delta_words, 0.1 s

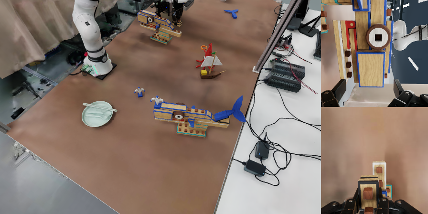R 119 729 1286, 0 100 0, -52 0 -86, 32. L -83 756 1489, -68 1 -73, 0 -100 -1, 84. Camera 901, -1 82 57, 100 1 0

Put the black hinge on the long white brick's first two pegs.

R right 12 down 1 near 28 tipaway 0 close 32 L right 0 tipaway 0 open 1
